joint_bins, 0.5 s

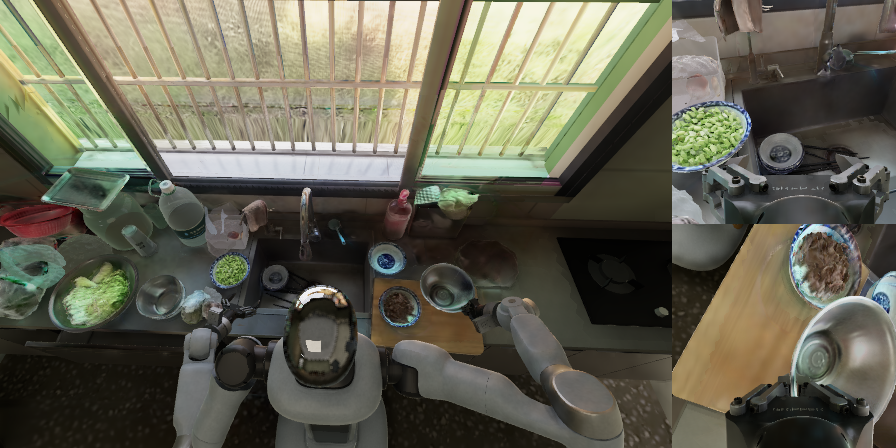R joints -38 -41 -34 121 -4 26 -18, 268 -479 389, 39 18 -90, 81 41 43, 8. L joints 128 -70 -74 -135 -29 30 30, 308 349 331, 79 -21 -57, -25 -97 -1, 102. Camera -168 -40 1551, 57 3 -82, 4 -100 -1

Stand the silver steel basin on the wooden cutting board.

126 150 81 98 87 124 173 0 128 128 128 128 128 128 128 255
